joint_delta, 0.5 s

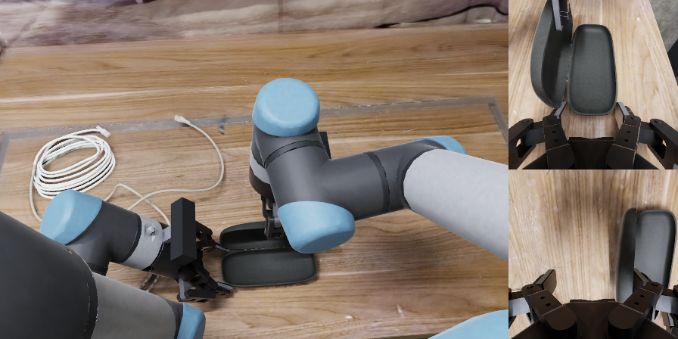R joints -171 -74 117 -141 -89 100, 504 -24 82, 13 4 -99, -99 0 -13, 85. L joints -202 -62 136 -183 -128 61, 423 61 20, 0 -67 -75, -100 0 0, 55. Camera 92 37 783, 57 -5 -82, -9 -100 0

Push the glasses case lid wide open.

R499491485524499499501 L500500500500500500461
